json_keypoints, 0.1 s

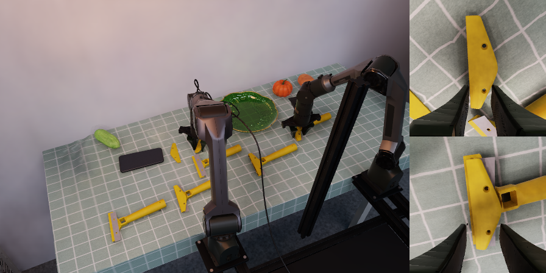R 298 -185 25, 8 -10 -99, -22 -97 8, 36. L 393 189 23, 0 0 -100, -66 -75 0, 23. Camera -459 557 1016, 64 -29 -71, -42 -91 0
{"right": {"points": [289.1, -173.1, 144.6, 304.6, -157.7, 23.3, 292.3, -211.8, 27.7]}, "left": {"points": [393.8, 189.3, 142.5, 379.0, 173.0, 22.6, 407.5, 205.6, 22.5]}}

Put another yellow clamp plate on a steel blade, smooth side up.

{"right": {"points": [288.7, -173.6, 179.4, 303.2, -158.2, 58.0, 291.0, -212.3, 62.5]}, "left": {"points": [362.8, 193.0, 169.4, 351.3, 175.2, 49.7, 373.8, 206.7, 49.1]}}
